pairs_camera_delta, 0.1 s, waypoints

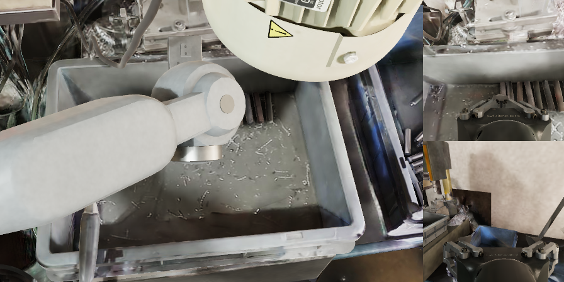R 645 61 461, -39 -65 65, 91 -37 19, 102. L -64 -45 824, -15 -4 99, 99 -4 15, 0. Camera 730, 0 -46 -89

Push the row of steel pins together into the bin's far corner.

L: position x=+27 y=-2 z=+1 rotation rx=-0.5 ry=-0.9 rz=+0.6
